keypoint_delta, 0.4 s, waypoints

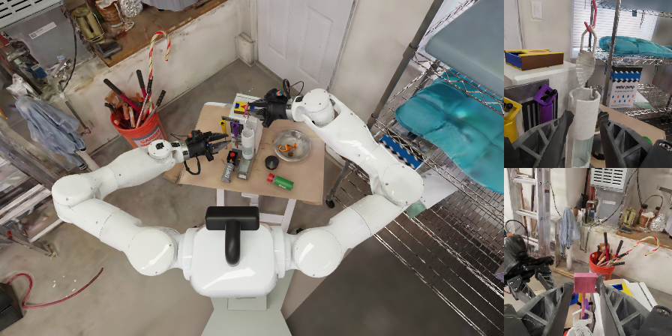R -7 808 649, -82 44 36, 38 -6 92, 21. L -99 959 610, 90 20 40, 42 -11 -90, 31. Camera 1199, 0 89 45, 100 0 0

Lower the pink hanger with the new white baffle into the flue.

R480543467540501580535504535 L446551501505502476512491489
